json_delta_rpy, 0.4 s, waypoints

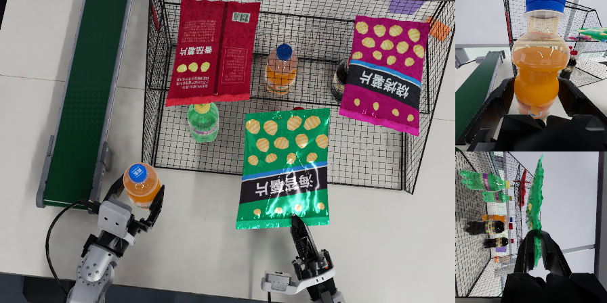R 290 -58 196, 78 57 26, -27 -6 96, 9. L 294 206 157, 98 -18 -6, -17 -98 2, 60. Camera 31 -13 1328, 29 8 -95, 26 -97 0

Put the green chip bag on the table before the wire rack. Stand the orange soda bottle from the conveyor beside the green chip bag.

{"right": {"position": {"x": -42.4, "y": 5.7, "z": -41.8}, "rotation": {"roll": -1.6, "pitch": 5.7, "yaw": 3.7}, "grip": 0.00}, "left": {"position": {"x": -3.3, "y": -25.6, "z": -26.3}, "rotation": {"roll": 0.3, "pitch": -0.9, "yaw": -3.0}, "grip": 0.24}}
